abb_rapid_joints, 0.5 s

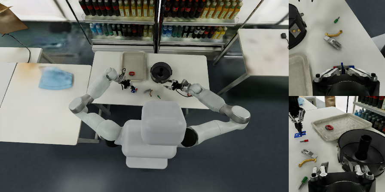R joints -155 -19 93 103 66 -2 -21, 495 -148 100, 41 71 -57, 87 -50 1, 56. L joints 5 -37 38 -85 -18 1 72, 452 142 50, -12 -58 -80, -95 30 -8, 5. Camera -42 17 1303, 32 2 -95, 3 -100 -1
T_ROB_R: MoveAbsJ [-155.1,-19.2,93.1,103.0,65.6,-2.2,-21.0], vmax, fine, tool0;
T_ROB_R: g_MoveTo 56.0;
T_ROB_L: MoveAbsJ [5.4,-37.4,38.4,-84.7,-18.2,1.1,72.0], vmax, fine, tool0;
T_ROB_L: g_MoveTo 4.8;

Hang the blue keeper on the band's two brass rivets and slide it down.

T_ROB_R: g_MoveTo 56.3;
T_ROB_L: MoveAbsJ [0.9,-38.8,42.7,-92.2,-5.4,-6.3,66.4], vmax, fine, tool0;
T_ROB_L: g_MoveTo 0.0;
